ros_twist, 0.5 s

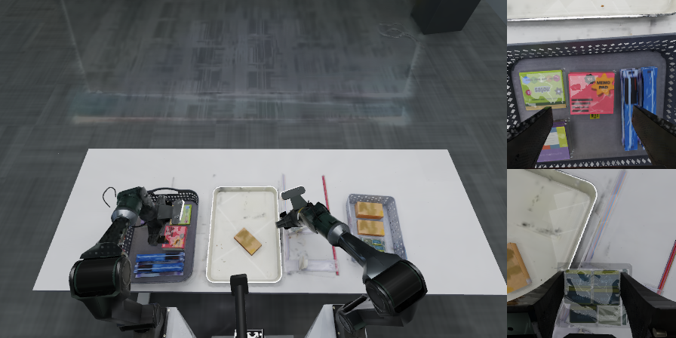R 305 -152 115, 40 13 -91, 34 -94 2, 64. L 271 275 115, -1 -15 -99, -100 4 1, 89. Camera -84 -18 1031, 54 0 -84, -1 -100 -1

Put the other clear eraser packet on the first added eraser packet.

right_twist: {linear: {x: -0.034, y: -0.144, z: 0.000}, angular: {x: 0.00, y: 0.01, z: -0.20}}
right_gripper: {position: 0.057}
left_twist: {linear: {x: 0.000, y: 0.000, z: 0.000}, angular: {x: 0.00, y: 0.00, z: 0.00}}
left_gripper: {position: 0.089}
